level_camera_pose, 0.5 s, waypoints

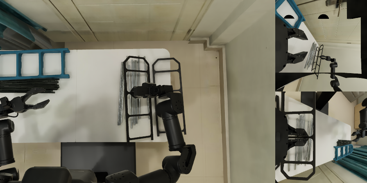R -24 1265 101, -58 81 -2, -5 -1 100, 11. L -509 1230 84, 90 22 39, 41 -8 -91, 59. Camera 1434, 0 100 9, 100 0 0
R494816275442581498495499600011 L373807271590522539541492409059

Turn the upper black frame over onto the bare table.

R475805275423564498496499600000 L383804272595515528529494405051
